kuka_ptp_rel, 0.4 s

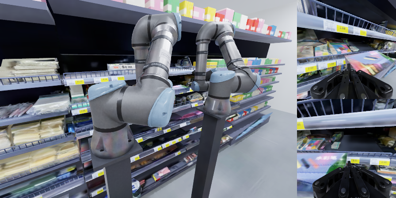R joints -114 -131 -145 61 119 -15, 448 -515 473, 85 15 -50, 14 -99 -6, 0. L joints -135 -140 -124 63 106 -18, 412 -181 480, 83 -45 -34, -40 -89 19, 0. Camera -396 392 732, 82 -47 -31, -50 -87 0

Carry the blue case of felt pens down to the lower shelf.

R: PTP_REL {A1 0.12, A2 -5.42, A3 1.24, A4 4.22, A5 -0.09, A6 0.08}
L: PTP_REL {A1 0.03, A2 -3.87, A3 1.31, A4 2.56, A5 -0.03, A6 0.01}
L: GRIP(0.4)
